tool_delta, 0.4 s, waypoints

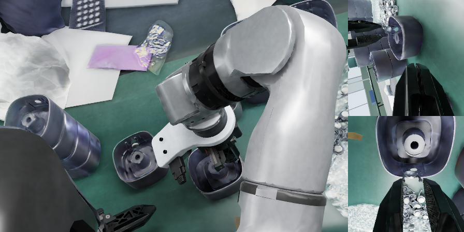R -132 630 260, 2 100 -2, -31 2 95, 20. L -259 637 181, 74 47 49, -39 88 -26, 0. Camera 702, -29 84 45, 94 33 0

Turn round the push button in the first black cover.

R502502505499501500480 L500499500500500500500
